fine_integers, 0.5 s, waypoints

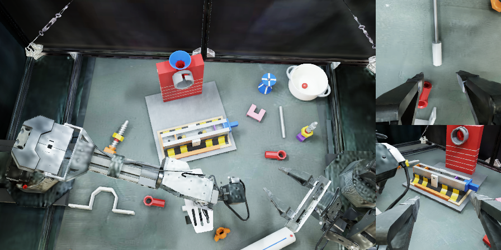R -22 -186 162, 60 80 -6, 80 -60 3, 60. L -83 24 70, -2 9 -100, -97 -23 0, 38. Camera -180 24 943, 36 2 -93, 5 -100 0
-2176,-18566,16227,-17185,-8912,-16431,6000,-8265,2415,7049,-24182,19185,1109,3850

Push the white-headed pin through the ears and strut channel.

-2183,-18559,16227,-17195,-8913,-16409,6000,-8250,3021,2102,-24273,19434,557,3810
